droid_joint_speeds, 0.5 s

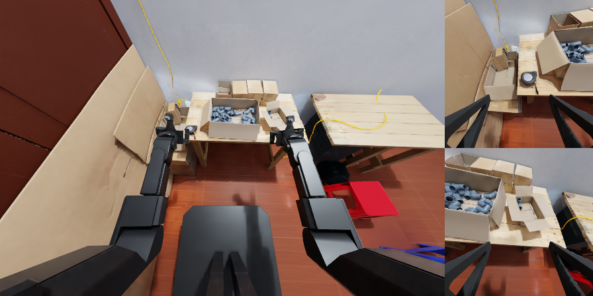R joints -5 10 0 -87 0 0 35, 603 -279 158, 84 -10 -54, 0 -98 18, 99. L joints 6 -8 0 87 1 -1 -36, 611 258 163, 84 6 -54, 0 -99 -12, 99. Torso joints 85. Base. Camera 217 24 670, 50 0 -87, 0 -100 0

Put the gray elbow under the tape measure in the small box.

[0.00, 0.00, 0.00, 0.00, 0.00, 0.00, 0.00, 0.01, 0.00, 0.00, 0.00, 0.00, 0.00, 0.00, 0.00, 0.01, 0.000, 0.049, 0.002, 0.000]
